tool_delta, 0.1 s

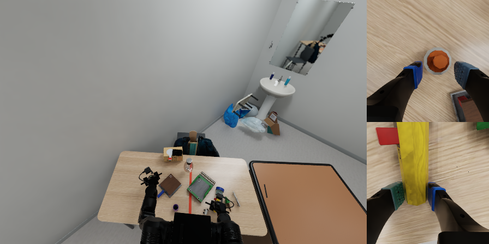R 258 1177 264, 4 99 10, 92 1 -39, 30. L -232 1122 465, -25 87 43, 86 -1 51, 44. Camera 1195, 2 72 70, 100 -2 0

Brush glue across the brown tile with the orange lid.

R500500500500500500470 L502503507499500500501
